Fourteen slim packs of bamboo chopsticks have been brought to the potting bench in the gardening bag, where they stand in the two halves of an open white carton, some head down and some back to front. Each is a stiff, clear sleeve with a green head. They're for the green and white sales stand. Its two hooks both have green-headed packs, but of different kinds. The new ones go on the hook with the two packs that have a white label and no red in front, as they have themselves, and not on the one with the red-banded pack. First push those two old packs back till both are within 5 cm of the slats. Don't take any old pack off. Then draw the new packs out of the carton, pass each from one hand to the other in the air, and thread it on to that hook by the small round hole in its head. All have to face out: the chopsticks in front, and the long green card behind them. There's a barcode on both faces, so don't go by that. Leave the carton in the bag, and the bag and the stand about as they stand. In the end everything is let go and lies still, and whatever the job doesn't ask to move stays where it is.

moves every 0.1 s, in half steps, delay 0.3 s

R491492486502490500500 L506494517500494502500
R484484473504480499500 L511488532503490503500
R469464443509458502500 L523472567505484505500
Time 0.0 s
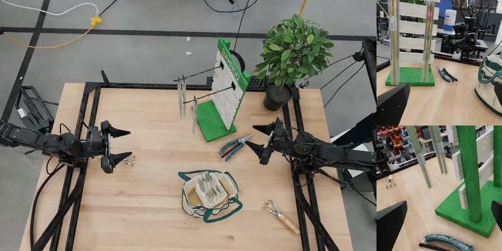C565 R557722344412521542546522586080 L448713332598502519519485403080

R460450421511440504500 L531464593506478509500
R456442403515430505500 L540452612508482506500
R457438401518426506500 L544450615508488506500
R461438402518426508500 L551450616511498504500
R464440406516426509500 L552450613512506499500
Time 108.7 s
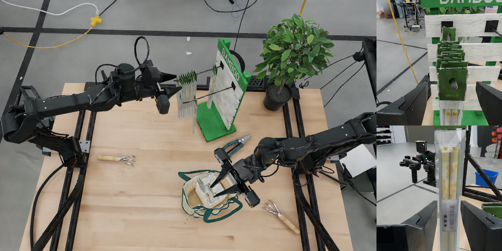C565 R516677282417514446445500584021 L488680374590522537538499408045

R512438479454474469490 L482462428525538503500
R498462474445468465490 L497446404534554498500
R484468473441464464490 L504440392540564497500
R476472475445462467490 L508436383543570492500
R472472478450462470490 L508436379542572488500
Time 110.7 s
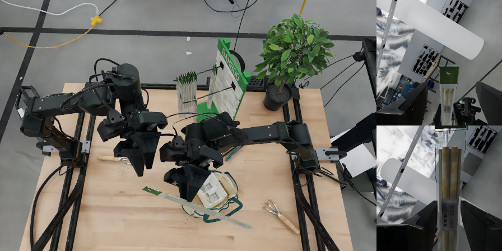C565 R499645270488478403450586487021 L478633285525502403450586489045

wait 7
L504500491500500498491
L508500482500500500491
L514502464500500500494
L522504454
L520504454
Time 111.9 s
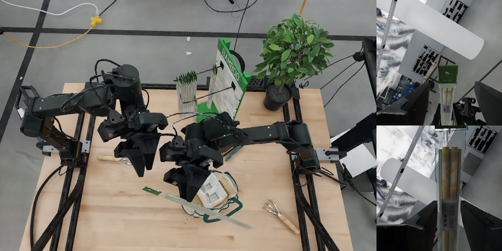C565 R499645270488478403450586487021 L478633283525502403450586489037

L514502464
L509502477500500500476
L505502487500500500476
L501500496500500500485
L502500498500500500490
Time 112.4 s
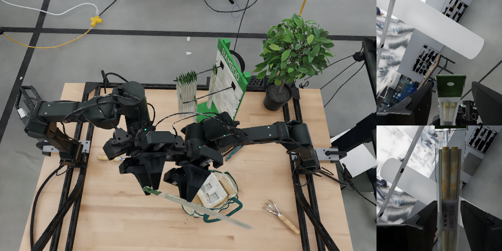C565 R499645270488478403450586487021 L482634274525503403449586489028

R500500502498500500516 L502500500500500500490
R500500502500500500516 L500500500500500500490
R500502500500500500513
hold
R500504508
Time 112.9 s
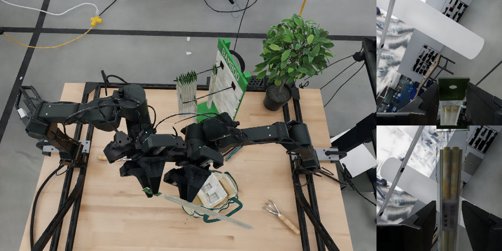C565 R499645270488478403450585487035 L483634273525503403449585489023

R502504516
R511508541502504502500 L499508506499498506490
R520510561505508503500 L501516512499494513490
R540514577508520508500 L506532544498476527490
R558514583511528514500 L510542572496460538490
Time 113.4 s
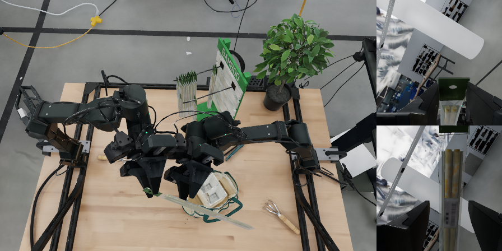C565 R500645274488478403449585487036 L482635273525503403448585489023

R559528569512532518500 L515548601492444545490
R553536554511534520500 L516548617488436546490
R542546533511532522500 L513550620482434549490
R530552522509532523500 L508552615478436550490
R517562511512534524500 L500556611474436549490
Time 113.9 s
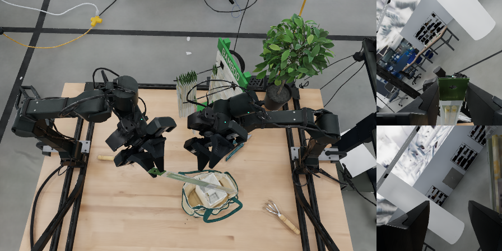C565 R513650292468484407439579507036 L485645293557511419433565463023

R510566506515534523500 L499556613472434547490
R504572501522536524500 L495554616470432542490
R502574502526538525500 L494554620469430536490
R503582503536538525500 L494554628472426529490
R502586508543538525500 L493552631475424524490
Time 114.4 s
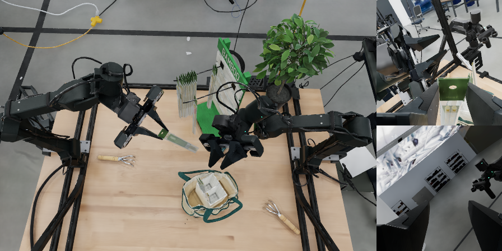C565 R518665295446487417430562536036 L484660323586529457450525417023

R505590513552536523500 L492548635480424519490
R506594519558534520500 L492546635480424513490
R508586519555528516500 L494538620487434507490
R510578518550522513500 L500532607491444504490
R509546512532514507500 L501518567496466501490
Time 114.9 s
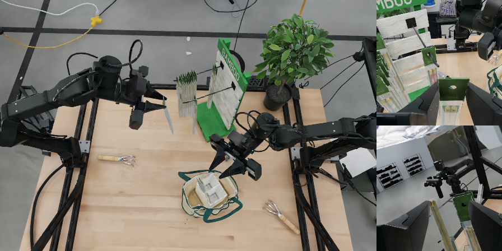C565 R519687297424503435438524574036 L481673356590543510510502400023

R506524507519506502500 L502508536498482500490
R502506502 L501504512498494500490
L501500504
hold
hold
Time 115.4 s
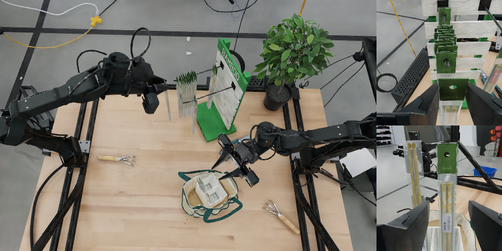C565 R521698299417514446445500584036 L481677371583546533537499407023

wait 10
R493508497 L504500501
R488516494 L507498505
R478536486 L514498507
R471548482 L521498510
R469548480 L521498512
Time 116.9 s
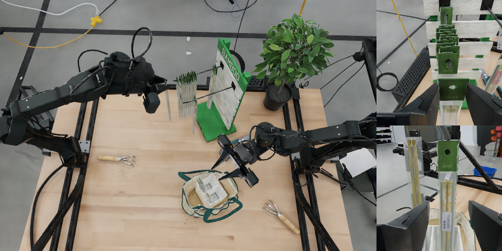C565 R520699299417514446445500584036 L482677371583546532537499407023

R469542482 L519498510500498502490
R476528485 L514500507
R481514488 L513506505
R488506494 L509506504
R493504497 L509504504
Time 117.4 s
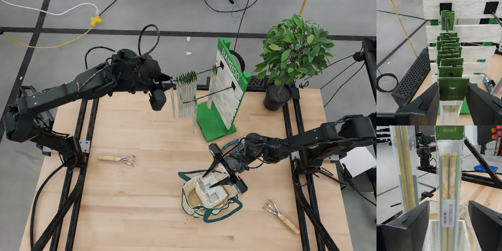C565 R513710294417514446445500584036 L486677373582547533538499408023

L507502503
L504500501
hold
hold
hold
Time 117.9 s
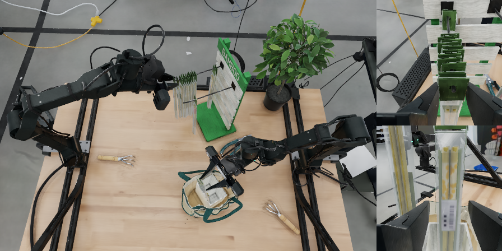C565 R512711293417515446445500584036 L488678374582547533538499408023

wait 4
R500498500500500500477 L502502502
R500498500500500500477 L505504503
R500500500500500500486 L511504504
R500498500500500502493 L516504507
R500496500500500500493 L516502509500500500523
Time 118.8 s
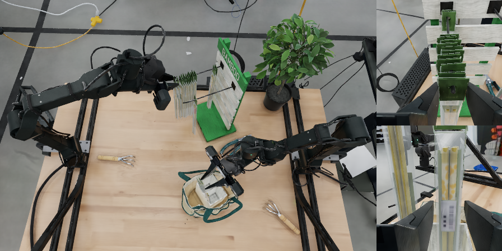C565 R512711293417515446445500584021 L489679374582547533538499408023

R500490500500500500493 L514500507500500498523
R500460498 L507498505500500498517
R497432497
R495394497 L498498498
R497376497 L493496495
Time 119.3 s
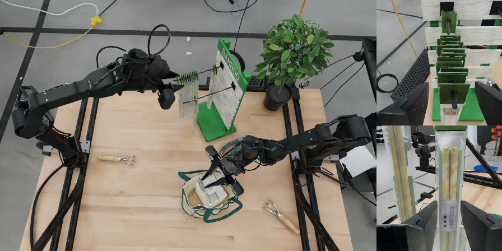C565 R511705293417514446445500584021 L492679376582546533538499408045

R499360496 L471498488
R499358496 L453496482
R495364507503502505490 L446490469504506499500
R490376519508504510490 L448484460506514499500
R472408523512500524490 L467468436516534496500
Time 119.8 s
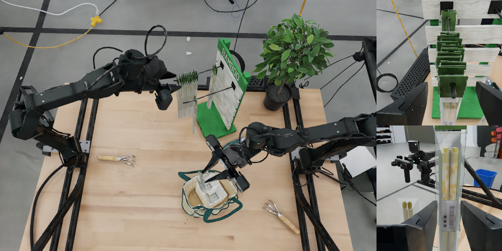C565 R510673292417514446445500584021 L486679373582546533538498407045

R459436518514496534490 L483456418523552493500
R455462492496482528490 L502444399532566487500
R462470468480470519490 L508440392535572482500
R478478450461458501490 L511438387535574476500
R490478445454452486490 L507436388533574474500
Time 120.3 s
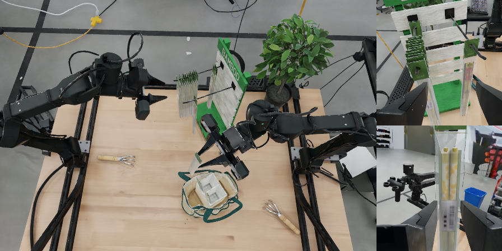C565 R502655296417501444445484582021 L481670357592539510506510401045

R502478444453446472490 L505440388530572471500
R507482449453444464490 L502442389530572469500
R508484455460444458490 L496446390527570465500
R510484461465446455490 L492446393523566466500
R507482466473450453490 L489448396521564465500
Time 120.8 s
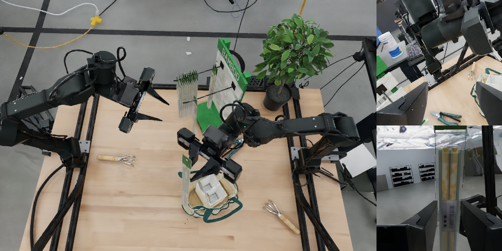C565 R499650283444483419418522552021 L484655329588521457453541422045

R503486469476452450490 L485448397518562463500
R500486473482454447490 L479452400515562460500
R498488474486456448490 L476454401515560458500
R499488478491462453490 L474458414512554460500
R498490480495468458490 L475462426508548463500
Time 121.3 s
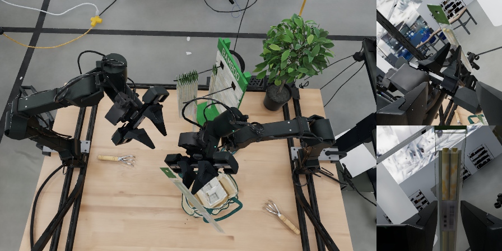C565 R500646274476478406428569502021 L482640299552506415438572468045

R499494488496480472490 L483476453505530476500
R501498494498490484490 L490488476503516487500
R500502498501496494490 L498496492501506496500
hold
hold
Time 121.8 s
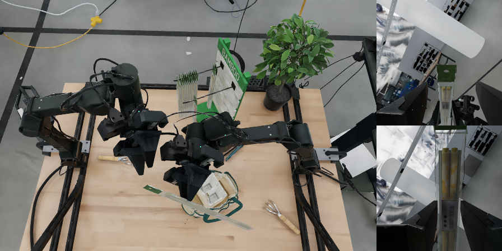C565 R499645270488478403449585487021 L478633285526502404449585488045

hold
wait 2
L504500491500500498491
L506500482500500500491
L517506465500500500493
L522508454
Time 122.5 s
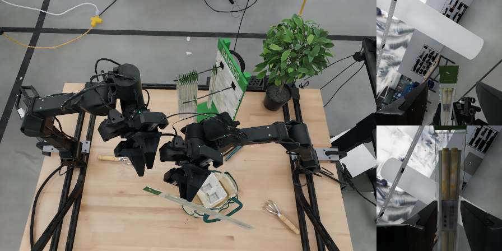C565 R499645270489478403450586487021 L478633284525502403450586489042

L520506454
L516504463
L509500475500500500477
L503500485500502500477
L503498497500500500486
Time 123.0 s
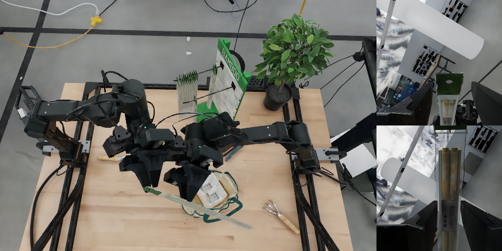C565 R499645270489478403450586487021 L482635275525502403450586489036

L502500500500500500490
R500498502500500502516 L502502500500500500490
R498500502498500500516 L502502500500500500490
R498500500498500500512 L502502500
L500498500
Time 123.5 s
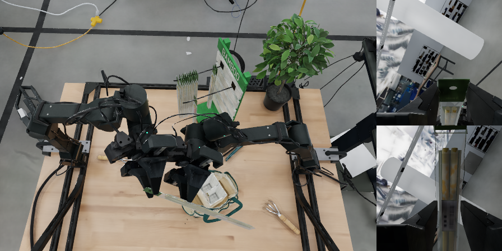C565 R499645270489478403450586487024 L483635273525503403450586489024

R501502506 L500498500
R503504514
R511508539502504502500 L501508504499498506490
R519510557504508501500 L500516510499494513490
R541516573507518505500 L507530541498478527490
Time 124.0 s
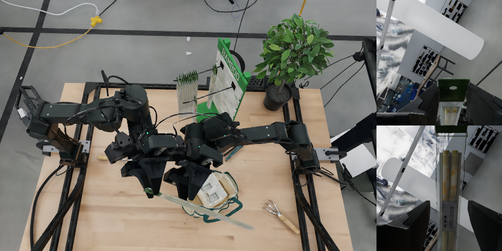C565 R499645271489478403450585486035 L483635273525503403450586489024

R560518577510526508500 L513542569496464538490
R564528564511532512500 L520550598492448547490
R564532545510532516500 L522550614489438550490
R550542522508532519500 L515552620485434551490
R535548510506532519500 L508552615481434551490
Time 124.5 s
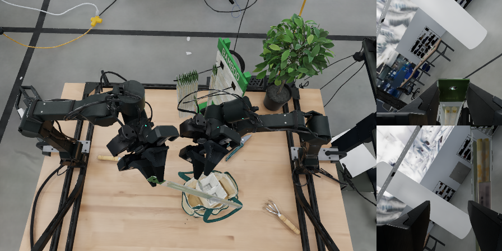C565 R512649289471484406443582503035 L486644289549510414433567469024

R523558501509534523500 L501554613476434548490
R515564495514536524500 L497554615475432545490
R510568490520538526500 L492552621472430541490
R506574488527540527500 L489550622472430537490
R508580488537540527500 L487550626472426529490
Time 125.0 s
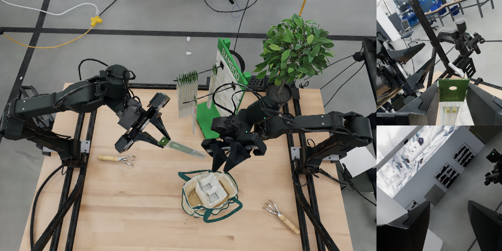C565 R520661290450485415434571526035 L486657316581525447441534426024

R508582490543538527500 L488550630475424524490
R509588496553536525500 L489546634479424517490
R510592500561534523500 L490542638482424512490
R513586503559528517500 L495536624487432507490
R513580505556522514500 L498530611491440504490
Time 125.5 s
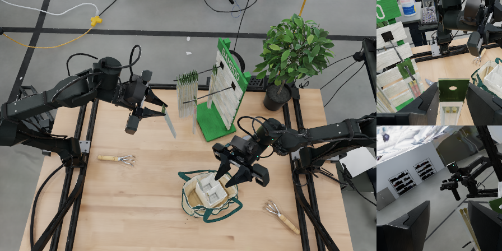C565 R523684288426500433437534570035 L482671351591542503501504400024

R508550506537514508500 L501520569494462501490
R503526505522508505500 L503510538498480498490
R501506504507504503500 L501502514500492498490
L501500506
L500500500
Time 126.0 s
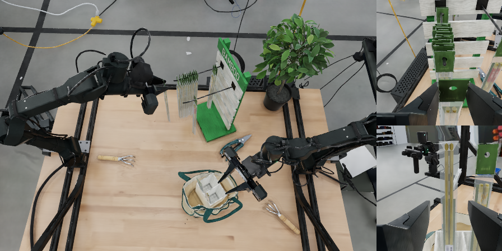C565 R526698289417514446445501584035 L481677370583545532536499407024

hold
hold
hold
hold
hold
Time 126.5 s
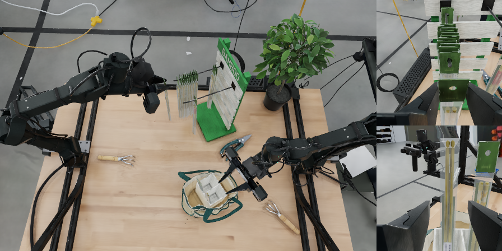C565 R526698288417514446445500584035 L481677371583545533538499407024

R495510495 L502500502
R488516494 L507500505
R477536489 L516500507
R468548485 L521500510
R465548483 L523500511498500502490
R468542485 L521502510
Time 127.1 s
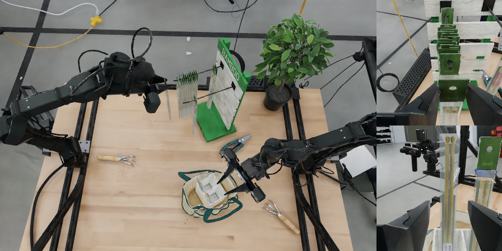C565 R524701287417514446446500584035 L482677372583545533538499407024

R474526485 L516502507
R479514488 L513502503
R488506492 L511504504
R493502495 L509504504
R497502497 L507502503
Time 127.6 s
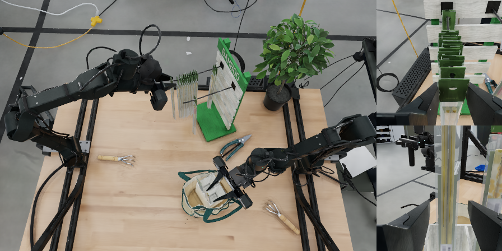C565 R517710284417514446446500584035 L487678374582546533538499407024

L507504503
L504502501
hold
hold
hold
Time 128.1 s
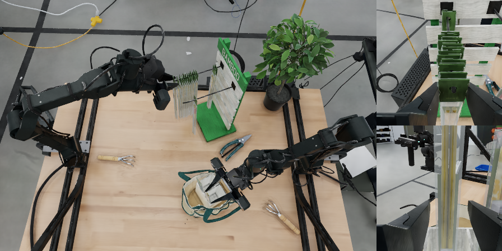C565 R516711283417514446446500584035 L489679374582546533538499407024

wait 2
R500500500498500498478 L502502502
R500500500498500498478 L504500501
R500498500500500500486 L511504504
R500502500500500500493 L518504506
R500496500500500500493 L516504507500500500523
R500488500500500500493 L513502505500500500523
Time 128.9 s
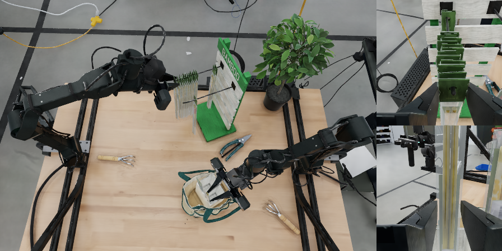C565 R516711283417514446446501584021 L490679374582546533538499407024

R498456498 L509502504500500500517
R498430498 L504502501
R497396497 L496500499
R498376498 L491500498
R498362498 L469498491
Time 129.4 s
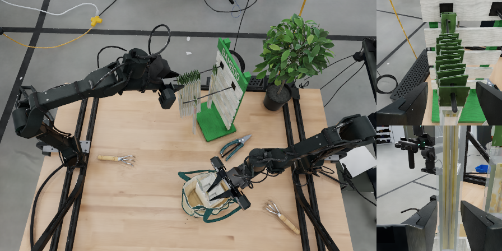C565 R515701283417514446446501584021 L492679376582546533538499407045

R500358498 L453498482
R512366491498492498490 L445492467504506499500
R525376484494486499490 L449486456506514499500
R544412468491470504490 L472470432515534495500
R557440454490458508490 L495456413524552490500
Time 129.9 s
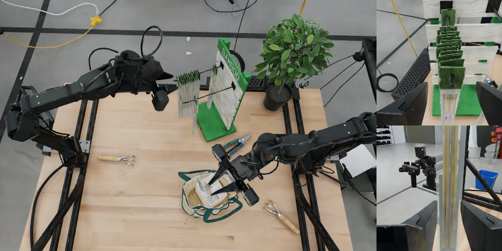C565 R514670282417514446445501584021 L484678372583546533537499407045

R554468449495452522490 L513444395533564484500
R544476449500452535490 L524442388538570479500
R531484454510460551490 L527436385539572473500
R524488460514466562490 L526436388539570471500
R515490474519476574490 L522440388536568469500
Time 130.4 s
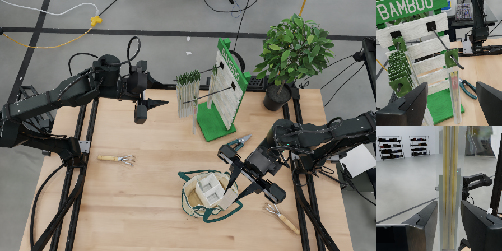C565 R526655270443498418419491557021 L485665347595530495488521403045

R513488483522482577490 L518442389535566465500
R506490492524490581490 L512444391532562462500
R503490497522494581490 L507448394530560462500
R502486502520498581490 L499450398526556461500
R503484503521500583490 L497450398524554460500
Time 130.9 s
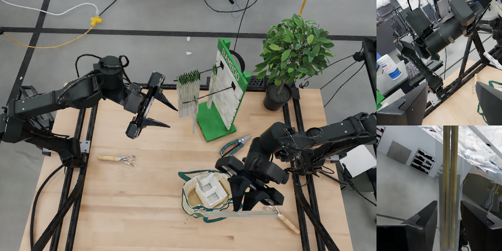C565 R529652265463485408431438537021 L491651322586512451453553430045

R505482503521502583490 L492452401523552456500
R505482503519502584490 L489454406520552454500
R505480503516502578490 L484458413518548455500
R506480501515500575490 L484464420515544458500
R506486501510500553490 L487474443510532471500
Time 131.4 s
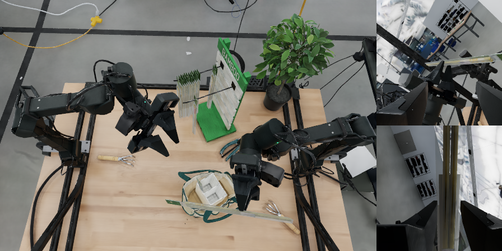C565 R530647266478480404498402521021 L491637294552498415455584470045

R504492501508500533490 L492486465506520480500
R502496502503500514490 L496494484504508491500
L499498496
hold
hold
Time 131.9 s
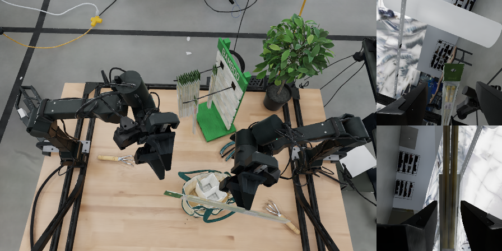C565 R531645266485481403532406514021 L488632283533495406467593484045

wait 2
L506500490500500500491
L510502481500500502491
L521500467500500502493
L527498457
L525498457
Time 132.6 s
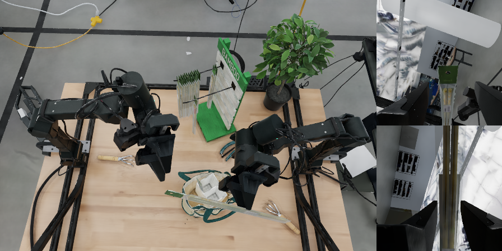C565 R531644266485480403532406514021 L489632281533496406467593485037

L520500463
L513500477500498500477
L507500486500498500477
L503500495500500500486
L500498498500500500490
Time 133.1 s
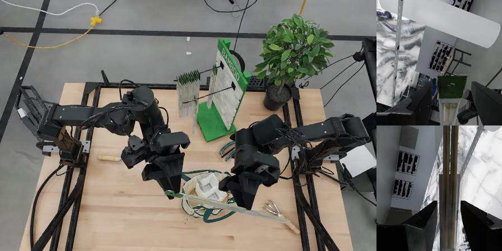C565 R531645266485480403532406514021 L494632272533497406467593485027

R500500500500500500516 L502500500500500500490
R500500500500500500516 L500500498500500500490
R498500500500502500513
hold
R503502505
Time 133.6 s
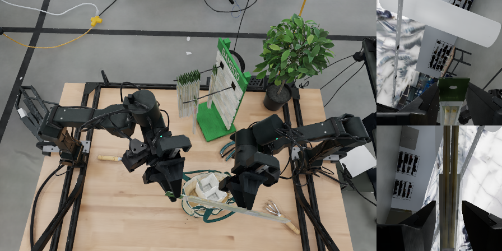C565 R531645266486481403532406514034 L495632271533497406467593485023

R503502512
R502512534499502494500 L499506504500500508490
R502518553497504488500 L495514505500502516490
R497534560495510468500 L491530525494498538490
R495542559492514455500 L491544541488492556490
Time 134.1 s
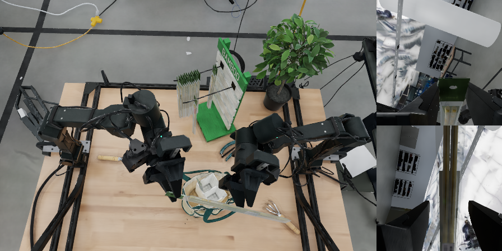C565 R531646269484480403531406514036 L495632271534497406466593485023

R492554547485514442500 L498552574484476567490
R488558538482514437500 L501552596482462568490
R490558527480514437500 L506552616482448564490
R487560525478516437500 L505550620482440557490
R485562524476516438500 L499550623481436551490
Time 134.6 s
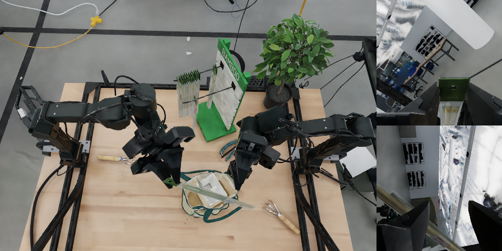C565 R530658283464481408489404524036 L494644289551507414430562464023

R487558523475516442500 L493552623480434548490
R484560522475518442500 L486554620475432545490
R484560522473520443500 L480556619475430543490
R484562522473522443500 L476556622473428537490
R485562524471522443500 L475558625475428532490
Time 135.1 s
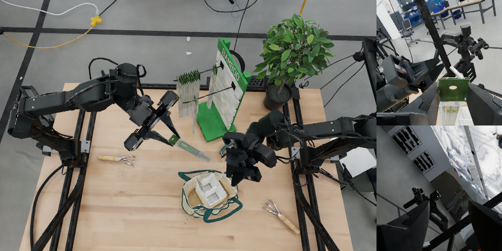C565 R527671288445486418452425545036 L492656317581524447442526423023

R483564524471524445500 L474554629479426523490
R481566525469526445500 L472550629482426519490
R481562523470526447500 L478546630489430513490
R483562524472526449500 L482542627492432510490
R486548520479522460500 L490532601497448505490
